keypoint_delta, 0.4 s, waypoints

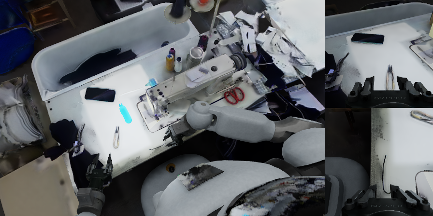R 15 979 133, -42 88 -21, -43 0 90, 26. L -242 882 70, -2 60 80, 100 0 3, 45. Camera 1015, 0 95 30, 100 0 0

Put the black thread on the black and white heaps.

R490502494498500504501500496 L500500500505500500496500500
